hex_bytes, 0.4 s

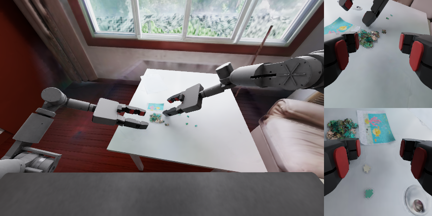R 44 631 572, -64 70 31, 30 -14 94, 106. L -116 595 436, 87 48 11, 20 -16 -97, 106. Base. Camera 665, 0 75 67, 100 0 0

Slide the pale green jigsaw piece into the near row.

6FB76A6C880181181E000800800800800800800000800800800
